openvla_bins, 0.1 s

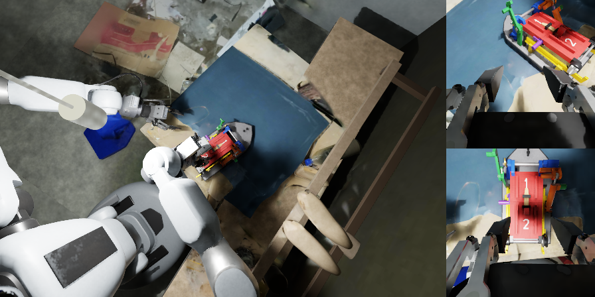R -73 13 899, 31 -9 95, 60 79 -12, 59. L -180 -114 970, 76 19 62, -16 98 -11, 59. Camera 1087, 0 -13 -99

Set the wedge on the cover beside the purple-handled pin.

done
